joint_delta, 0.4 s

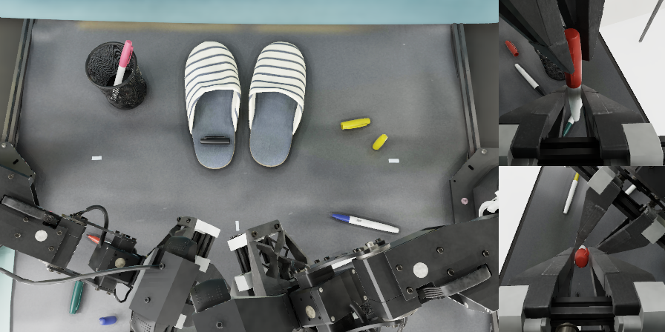R joints 24 3 -5 -6 57 2, -177 -6 279, -15 55 -83, 93 36 8, 12. L joints -21 -4 25 2 12 -2, -171 5 229, -29 -78 -55, -94 35 0, 10. Camera -159 -21 784, 28 1 -96, 2 -100 -1

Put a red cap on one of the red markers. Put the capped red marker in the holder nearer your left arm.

R502508501499503506488 L499497502503491498490
